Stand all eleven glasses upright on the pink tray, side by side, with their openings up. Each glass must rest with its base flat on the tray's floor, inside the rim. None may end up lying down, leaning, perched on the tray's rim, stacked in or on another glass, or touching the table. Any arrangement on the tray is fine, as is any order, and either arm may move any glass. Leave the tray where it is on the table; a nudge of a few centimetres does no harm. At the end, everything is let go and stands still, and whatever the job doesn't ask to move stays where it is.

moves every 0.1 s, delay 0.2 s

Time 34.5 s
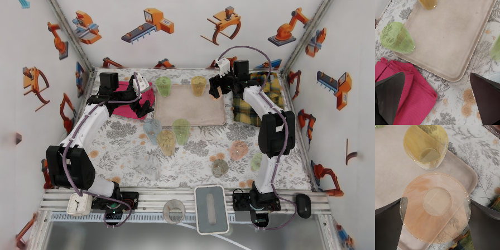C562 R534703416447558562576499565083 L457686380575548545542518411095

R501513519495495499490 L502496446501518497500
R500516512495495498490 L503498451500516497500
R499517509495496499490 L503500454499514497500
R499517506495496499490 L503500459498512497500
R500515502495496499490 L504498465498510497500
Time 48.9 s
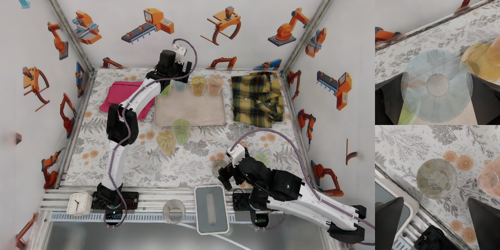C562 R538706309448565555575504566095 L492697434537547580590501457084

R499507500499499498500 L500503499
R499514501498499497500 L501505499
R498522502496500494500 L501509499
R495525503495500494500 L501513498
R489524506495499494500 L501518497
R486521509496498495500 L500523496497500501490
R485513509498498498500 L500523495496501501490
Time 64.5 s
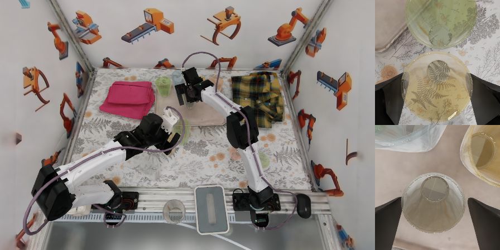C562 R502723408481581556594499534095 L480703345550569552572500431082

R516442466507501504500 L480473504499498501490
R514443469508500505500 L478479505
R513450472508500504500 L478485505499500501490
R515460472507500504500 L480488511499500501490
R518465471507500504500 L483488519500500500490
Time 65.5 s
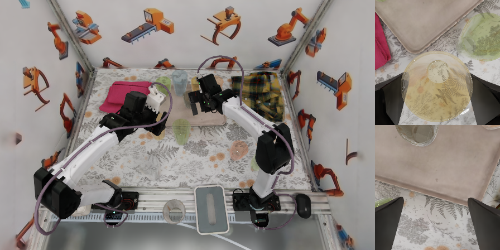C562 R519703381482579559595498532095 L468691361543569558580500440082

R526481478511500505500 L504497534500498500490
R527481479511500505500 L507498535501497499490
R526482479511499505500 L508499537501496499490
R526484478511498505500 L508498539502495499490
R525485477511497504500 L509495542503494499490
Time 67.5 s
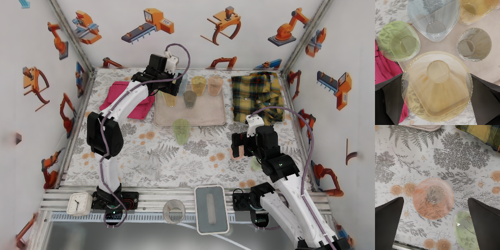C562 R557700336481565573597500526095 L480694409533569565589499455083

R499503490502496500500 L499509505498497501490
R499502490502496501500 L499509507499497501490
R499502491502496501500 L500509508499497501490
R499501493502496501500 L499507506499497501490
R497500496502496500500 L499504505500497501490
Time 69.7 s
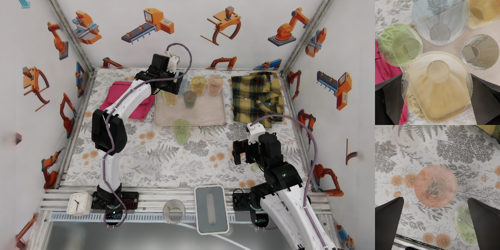C562 R557705331477566572595500531095 L480698412530570565591500458083

R499526507490501497500 L500519499
R499519509493502498500 L500518499
R498515510495502498500 L500515500
R498511509497501499500 L501513501
R498510508497501499500 L501511501
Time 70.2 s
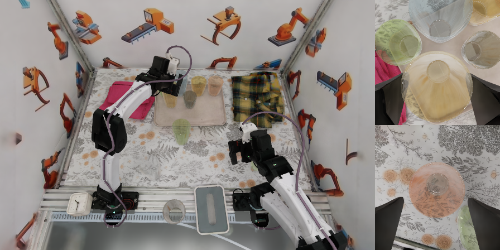C562 R556713333479574564595500531095 L479701411529571564591500458083

R499510507497502499500 L501511501
R499509505497501499500 L501510501
R500509505497501499500 L501511501
R500509505497502499500 L501512501
R500508503497501499500 L501512500
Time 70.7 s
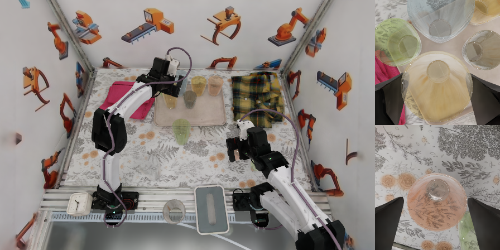C562 R555715336480575563595500531095 L479702411529570565591500458083

R501506501497501499500 L500512499
R502505500497501499500 L500510500
R501504499 L500509500
R501504499 L501508500
R501503499 L501509500
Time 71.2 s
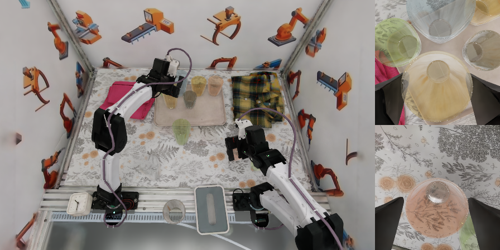C562 R555717337480577561595500531095 L479703412529570565591500458083

R501502499 L501507499
L501504500
hold
hold
hold
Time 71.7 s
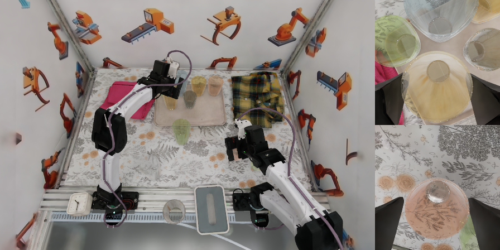C562 R555718337481578560595500531095 L480705412530570565591500458083

hold
hold
hold
R501500499500501500460 L499500499500500500514
R500500499500501500460 L499500499500500500514
R500500499500500500460 L500500499500500500513
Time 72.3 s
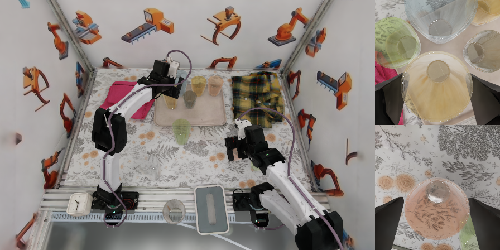C562 R555718337481578560595499531080 L480706412530570565591500458083

R500500499500500500460
R500500499500500501460 L499500498
R500500499500500501460 L499501498
L499500498
R500494500 L499496498
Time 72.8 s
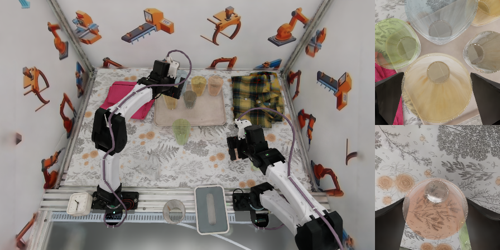C562 R555718337481578559595499531077 L480705412530569566591500458095

R500489499 L499492498
R500478500 L499483498
R499468503 L499474498
R495462512 L500462498
R493463518 L500453498
R488477527499499500490 L500457490499501500500
R485489534 L500465481
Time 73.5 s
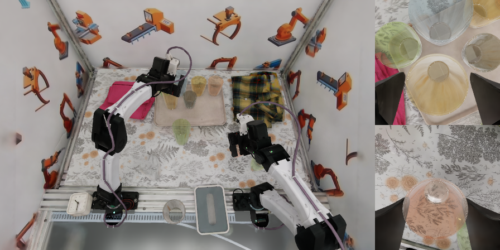C562 R554705340480576562595499531077 L480698413530568567591500458095

R486497530 L499476478497502501500
R485497536501498500490 L502477471498503501500
R481489544506498502490 L504471467501504499500
R478489551507497502490 L504472463502505499500
R477491553506496502490 L504478459502506499500
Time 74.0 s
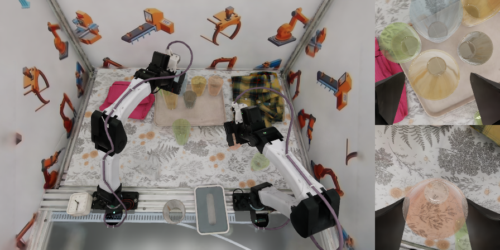C562 R551705350483582555595499531077 L481692408531570564590500456095

R476491552506496502490 L505483459502506499500
R476491552506495502490 L506486460502507499500
R476492551506495502490 L508485462504508498500
R475493551506494502490 L509484463505509497500
R476494550506494501490 L510484463506509497500
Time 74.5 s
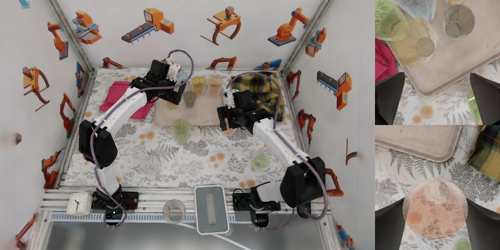C562 R544705368481581555595500532077 L481691391534572560587500450095

R476495550505493501490 L511484464506510496500
R476496550505493501490 L512485463506511496500
R476497549505493501490 L512487464505511496500
R477498547504494500490 L512487464505510496500
R477499547503494500490 L512488463505510496500
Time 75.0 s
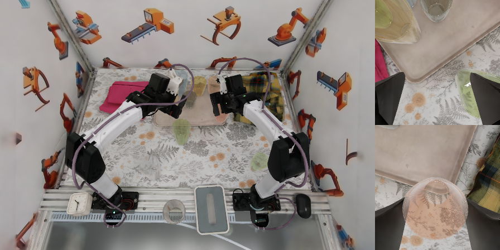C562 R536704387478579557594501535077 L484692374541571557581501441095

R477500544502494500490 L511488464504510496500
R483504527500494499490 L508487476504507496500
R486509520499495499490 L508489481504506496500
R487512517498495498490 L507492482504505497500
R486512521499495498490 L507494479503505497500
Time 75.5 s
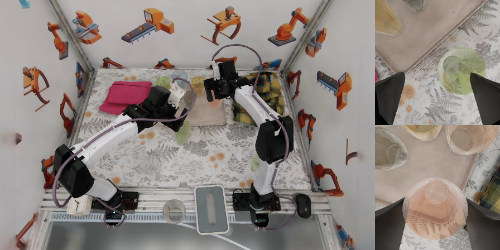C562 R531702401476577559593501537077 L486691363546569555576500435095

R487513519499495498490 L506491482503504497500
R489512513499495499490 L504489488503502497500
R489512509499495499490 L503489491503502497500
R490512508500495499490 L503491492503501497500
R490513508500496499490 L503493492503501497500
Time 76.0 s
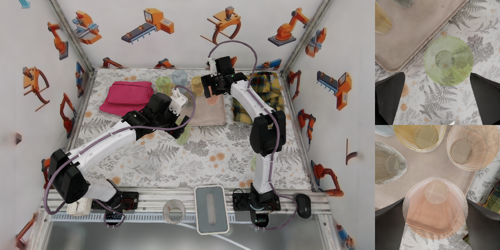C562 R529704408476578558592501538077 L488693357549569553573500431095

R490514509500496499490 L503492492503501497500
R490514510500496499490 L503491493503500497500
R490513511501496499490 L502491493503500497500
R490510508501496499490 L502490495503499497500
R491508507501496499490 L500490498503499497500
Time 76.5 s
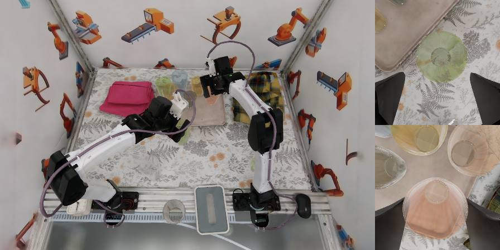C562 R528707409476579557592501538077 L488694353551569551571500429095

R491506506502496500490 L500489500503498497500
R492505506502496500490 L500489500503498497500
R491506505501496499490 L500489501502498497500
R492506505501496499490 L500489500502499497500
R492505505501496500490 L500491500502499498500
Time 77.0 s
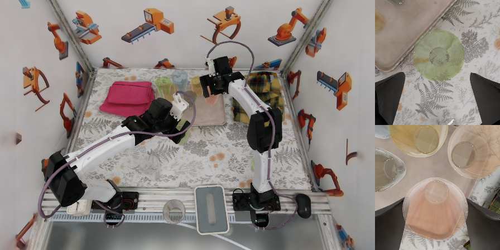C562 R528708410476579556592501539077 L489694353551569552571500429095

R495504503501497500490 L500493501
R497500503 L501496501
R498498504
R499499503
hold
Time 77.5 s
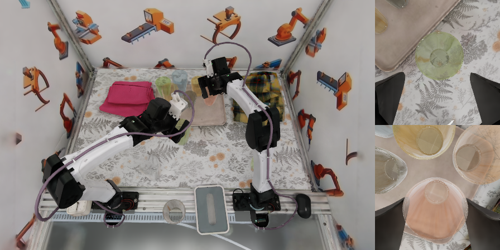C562 R526709411474579556591500542077 L488692353552567553572500430095

hold
hold
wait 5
R500502499 L501505501499500501500
R499504499 L502512500497500503500
R499508499 L503522501495500505500
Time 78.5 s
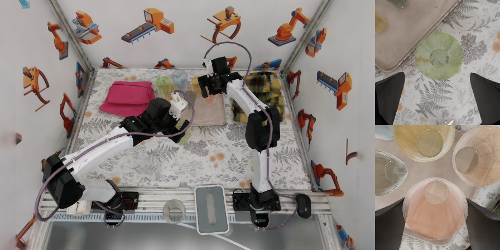C562 R526709411474578557591500542077 L489691353552567553572500430095

R499512498 L503531502493500506500
R499516497 L505533506493500507500
R500521495 L507530508493500506500
R501521494 L507522509495500504500
R502520494 L508515509496500503500
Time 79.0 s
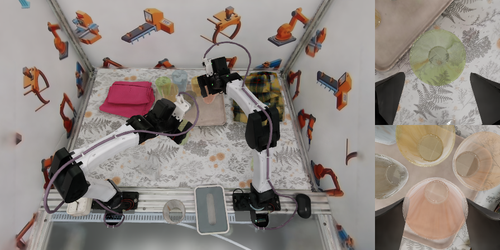C562 R525710412473577558591500543077 L491701354547574548571500430095

R502517494 L507511509498500502500
R502516494 L507510509
R502515494 L505512507497500502500
R502515494 L505512507497500502500
R502514494 L504510505498500502500
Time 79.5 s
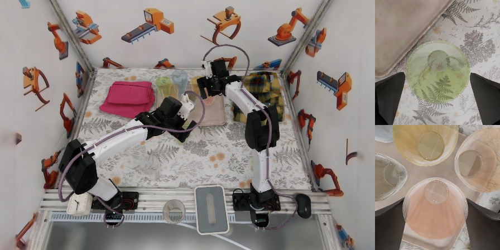C562 R525713412473577558590499543077 L494704357546576547571500430095

R503515494497501499490 L503510504497500502500
R503516494497501499490 L503511505497500502500
R503517493497501499490 L503510505497500502500
R503516493497501499490 L500511502497500502500
R503514493497501499490 L499510500497500502500
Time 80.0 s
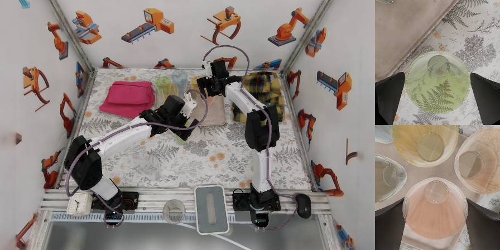C562 R525713413473576559590499543077 L496704359545576547571500430095

R502512494497501499490 L498509499497500502500
R503512494497501499490 L498509499497500502500
R503512493497501499490 L498509499497500502500
R503511494497501499490 L498509499
R502506496 L498506498
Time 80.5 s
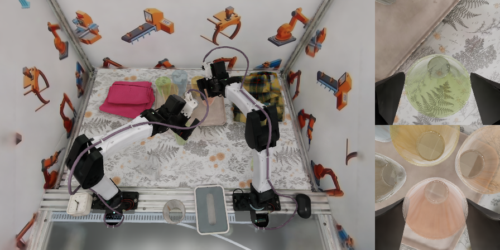C562 R525715412473577558590500543077 L496705360545577546571500430095

L499503498
L499502498
L498502498
L498502498
L499502498
L499501499
hold
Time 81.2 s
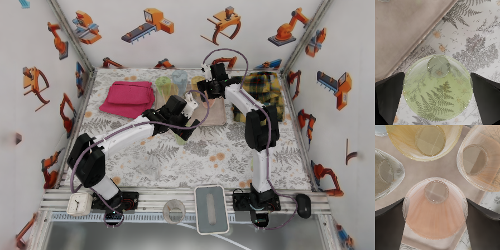C562 R525717411474578557590500543077 L496706359544578545571500430095

hold
hold
hold
R500500499500500500519 L500500500500500500460
R500500499500500500519 L500500500500500500460
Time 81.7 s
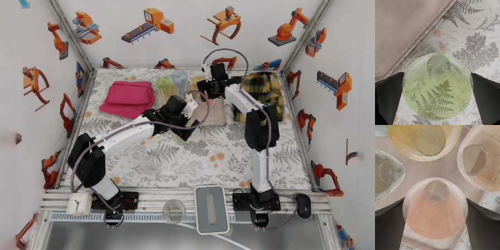C562 R525717411474578557591500542077 L495707359544578545571500430095

R500500499500500500518 L500500500500500500460
L500500500500500500460
L500500500500500500460
hold
hold
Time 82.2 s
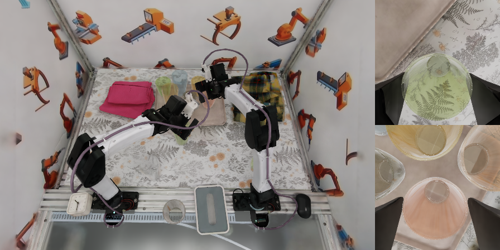C562 R525717410474578556591500542095 L495707359544578545571500430083

R502494497 L500498500
R505491494 L500495500
R509484486501502500500 L500490500
R513475480502503500500 L500485500
R519467474504505501500 L501479502
R523463471506506502500 L501477502
R521468477506506502500 L501480502
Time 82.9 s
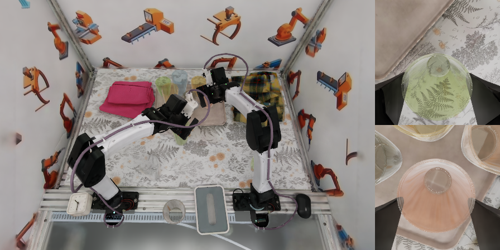C562 R529719401476582553591501541095 L495703359543579544571500430083

R522473478506507501500 L500482504501499499490
R523477477506508501500 L499482506501498499490
R527480471505509500500 L498481509501497499490
R529476470506510501500 L497483513501495499490
R529474472507511501500 L496486516501493500490
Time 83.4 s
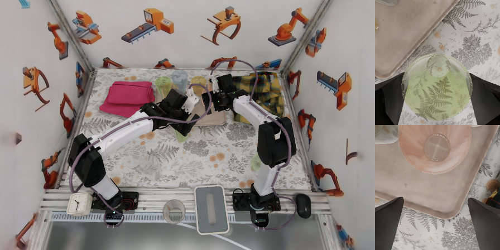C562 R535715386479582554594501535095 L496696361543578545572500430083

R530476472506512501500 L496489517501492500490
R530478472505512501500 L496492517501491500490
R531481470505513500500 L494493518501490500490
R532483467504513500500 L494494520502489500490
R532485464503513500500 L494494521502488500490
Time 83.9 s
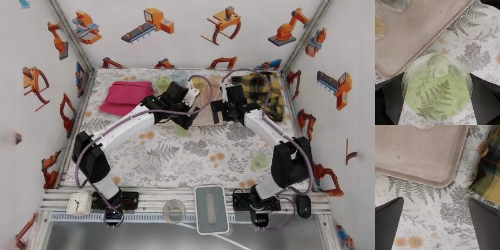C562 R544710373485579559597500524095 L496694366540579547577499436083

R532486463502513500500 L494495522502488500490
R533489461500513499500 L494495522502487500490
R533491460499513498500 L493495522503487500490
R534492458499513498500 L493496522503487501490
R534493457498512498500 L493495522503486501490
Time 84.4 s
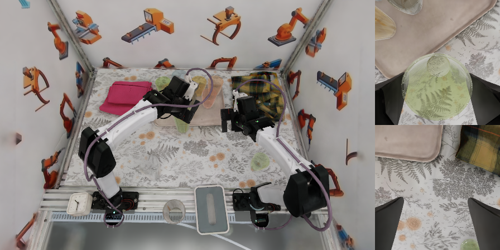C562 R553706359492577563599501512095 L496694372534579551584499446083

R534494455498512498500 L493495523503486500490
R533495455498512498500 L492495523503486500490
R532497454497512498500 L491496522502486500490
R533500453497511498500 L492497522502487501490
R533503453496510498500 L492498521502488501490
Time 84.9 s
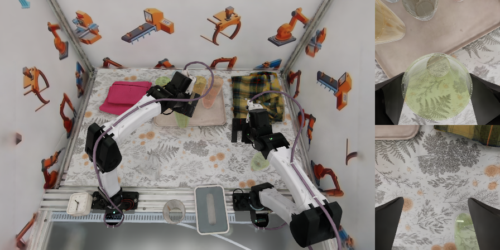C562 R562703346499576565600501501095 L495694379528579555590499457083

R531506452496510498500 L492500520502488501490
R522505464495506498500 L492499515503491501490
R518507467495504498500 L492501514503492501490
R516507469495503498500 L493501514503493501490
R515508469496502498500 L494503516503493501490
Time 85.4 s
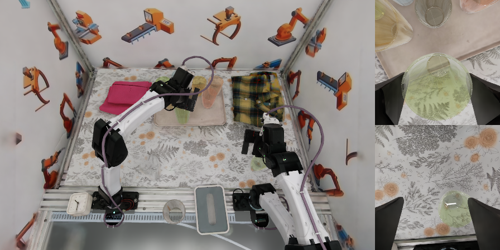C562 R573703332508575565599501487095 L494695384521579557594499466083

R512506471497500499500 L494503516503493501490
R509505476497499499500 L494500514503494500490
R507506480497498499500 L495497513504494500490
R504507483496497499500 L496496513504495500490
R504507484497497499500 L497497513505495500490
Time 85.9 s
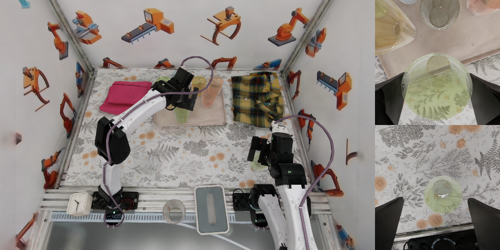C562 R577704325512575565598501482095 L494698386518580557595499470083

R503506485498497499500 L496498512504496500490
R503505485498497499500 L496499512504496500490
R502505485498497499500 L496499513504496500490
R501504488498497499500 L497498512504496500490
R500503490498497500500 L497497512505496500490
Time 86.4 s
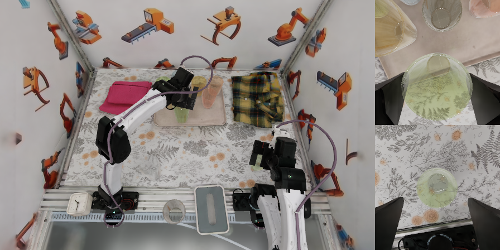C562 R579706322513576564598500481095 L493699387517580557596500471083

R499502493498497500500 L498494511505496499490
R499501494499497500500 L498493511505497499490
R498501494499497499500 L498493511505497499490
R498501494499497499500 L498493511505497499490
R499501495 L498493511505497499490
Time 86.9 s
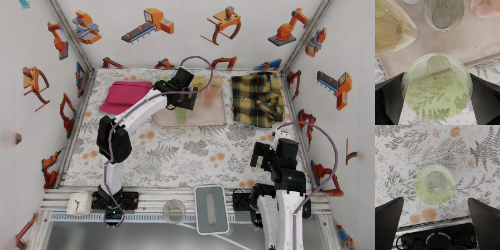C562 R580706321512576563598500481095 L493700388516581557596500472083

R500501496 L500494509505498499490
R499500498 L501495506503499499490
L501496503
L501498500
hold
